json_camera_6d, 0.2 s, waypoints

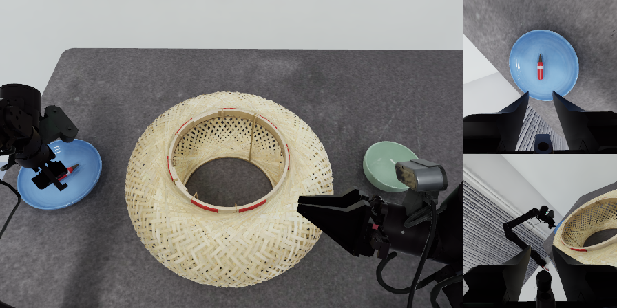R 99 69 417, -95 -21 21, 23 -11 97, 40. L -404 31 681, -27 33 90, 67 74 -7, 44. Camera 700, 1 -54 -84
{"right": {"position": [0.099, 0.069, 0.417], "rotation": [0.183, -0.970, -0.159, 0.234, -0.114, 0.966], "gripper": 0.040}, "left": {"position": [-0.404, 0.031, 0.681], "rotation": [0.691, -0.584, 0.426, 0.669, 0.740, -0.071], "gripper": 0.044}}

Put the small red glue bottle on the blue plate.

{"done": true}
